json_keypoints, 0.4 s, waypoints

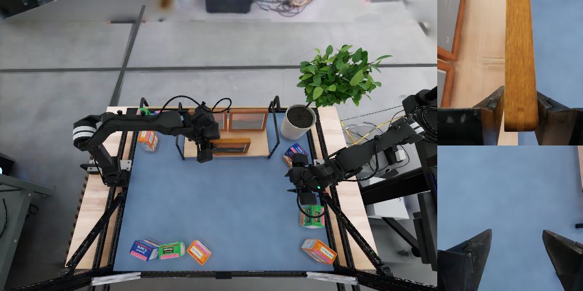R -58 -257 141, 0 50 -87, 100 2 1, 53. L 106 31 139, 1 -56 -83, -100 -3 0, 21. Camera -252 15 920, 41 0 -91, 0 -100 0
{"right": {"points": [-57.2, -316.1, 245.2, -94.0, -257.2, 140.8, -21.4, -255.9, 141.2]}, "left": {"points": [104.5, 98.1, 238.1, 85.3, 30.2, 138.8, 126.7, 31.2, 138.7]}}

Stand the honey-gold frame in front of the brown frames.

{"right": {"points": [-57.0, -315.8, 245.1, -94.5, -256.9, 140.7, -20.5, -255.6, 141.2]}, "left": {"points": [133.8, 103.1, 224.1, 113.0, 35.0, 127.0, 132.9, 35.2, 124.7]}}
